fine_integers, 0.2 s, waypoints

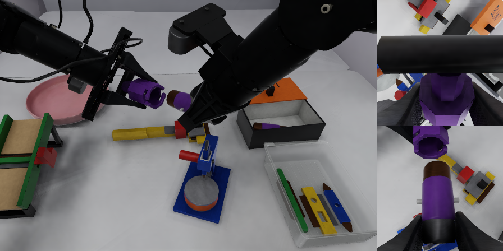R 303 -51 184, 43 39 -81, 73 -68 6, 29. L 385 46 159, 5 -81 -58, 64 -42 64, 42. Camera -2 -16 427, 74 -4 -67, -5 -100 0
30285,-5148,18351,-25828,-11439,-8616,2946,38519,4642,15894,20693,7769,-3338,4198

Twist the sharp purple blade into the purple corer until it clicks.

30430,-4284,18358,-25784,-11642,-8444,0,38548,4671,15892,20693,7769,-3339,0
